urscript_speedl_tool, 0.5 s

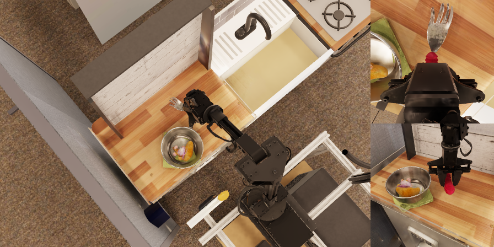R 40 1141 263, 1 100 -1, 36 1 93, 21. Camera 1194, 1 98 20, 100 -1 0

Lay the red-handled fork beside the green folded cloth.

speedl(in_tool([-0.053, 0.026, 0.026, 0.01, 0.00, 0.55]), a=5)
rq_move(255)
